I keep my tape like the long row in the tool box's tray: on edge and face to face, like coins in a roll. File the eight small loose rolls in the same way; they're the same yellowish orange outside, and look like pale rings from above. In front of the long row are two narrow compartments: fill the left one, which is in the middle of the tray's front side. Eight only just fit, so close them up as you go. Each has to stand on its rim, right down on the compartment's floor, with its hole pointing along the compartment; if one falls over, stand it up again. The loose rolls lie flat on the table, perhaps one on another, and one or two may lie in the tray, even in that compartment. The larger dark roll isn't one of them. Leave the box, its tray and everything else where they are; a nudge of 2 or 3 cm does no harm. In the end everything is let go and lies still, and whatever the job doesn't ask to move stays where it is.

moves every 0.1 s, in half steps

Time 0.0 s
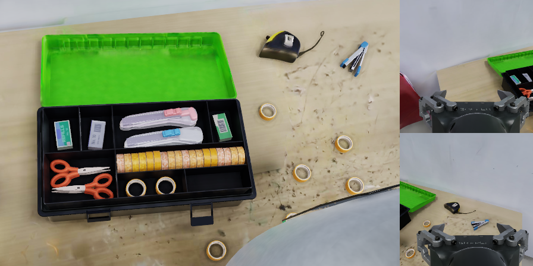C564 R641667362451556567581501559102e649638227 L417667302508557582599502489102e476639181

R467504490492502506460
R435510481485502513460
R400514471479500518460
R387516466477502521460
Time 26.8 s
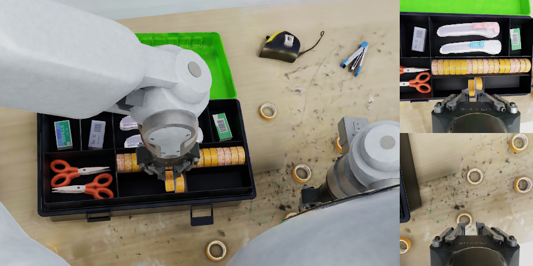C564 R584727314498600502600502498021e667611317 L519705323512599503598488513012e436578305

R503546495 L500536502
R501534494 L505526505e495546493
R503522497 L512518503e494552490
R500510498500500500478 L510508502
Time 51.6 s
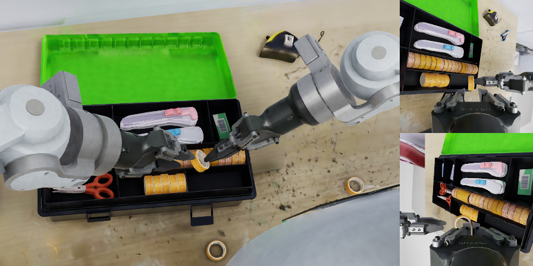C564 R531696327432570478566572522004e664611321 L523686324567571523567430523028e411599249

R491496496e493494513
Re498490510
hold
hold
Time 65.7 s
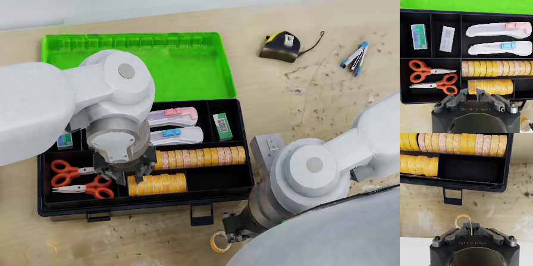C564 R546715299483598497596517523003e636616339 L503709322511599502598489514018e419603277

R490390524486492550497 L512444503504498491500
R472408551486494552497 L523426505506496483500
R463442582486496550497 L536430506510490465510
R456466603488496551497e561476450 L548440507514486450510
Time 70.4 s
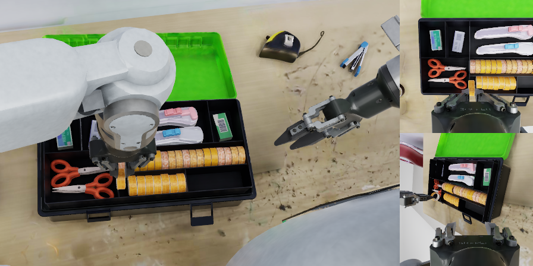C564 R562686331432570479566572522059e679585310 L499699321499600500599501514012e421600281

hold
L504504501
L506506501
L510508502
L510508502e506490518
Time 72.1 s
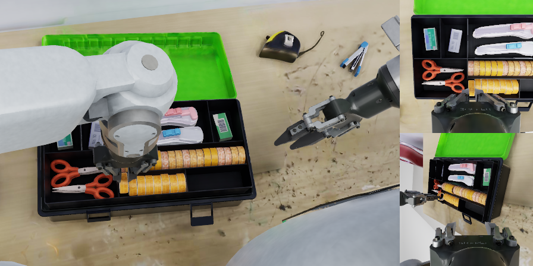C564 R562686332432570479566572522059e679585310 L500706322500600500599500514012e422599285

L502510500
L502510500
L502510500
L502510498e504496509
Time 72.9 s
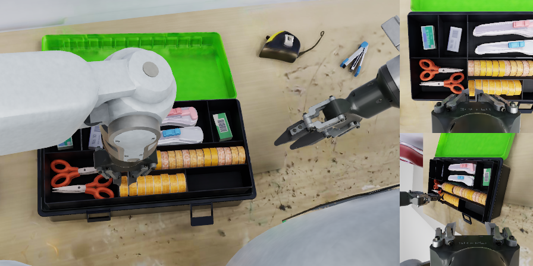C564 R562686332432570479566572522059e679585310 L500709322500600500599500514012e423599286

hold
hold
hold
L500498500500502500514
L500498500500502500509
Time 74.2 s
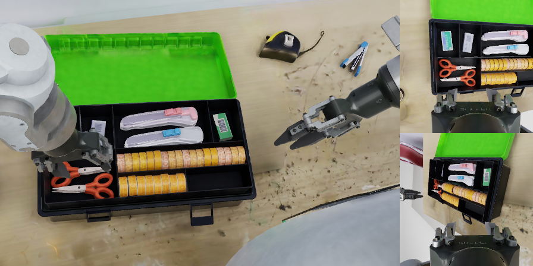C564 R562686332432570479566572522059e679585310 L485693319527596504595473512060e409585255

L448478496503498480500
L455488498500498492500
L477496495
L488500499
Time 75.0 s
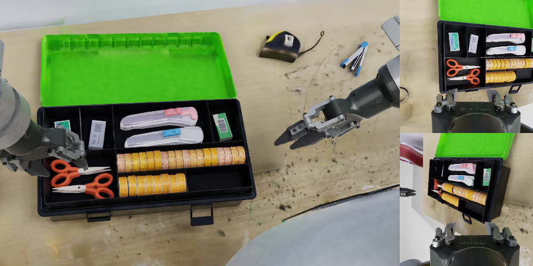C564 R562686332432570479566572522059e679585310 L479690319534594505593466512060e408574250

hold
hold
hold
hold
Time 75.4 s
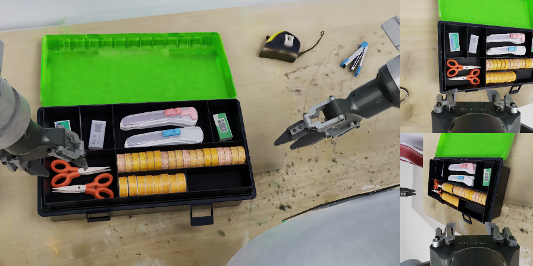C564 R562686332432570479566572522059e679585310 L479690319534594505593466512060e408574250

hold
hold
hold
hold
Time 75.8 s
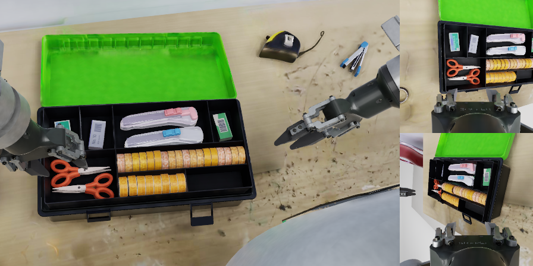C564 R562686332432570479566572522059e679585310 L479690319534594505593466512060e408574250

done
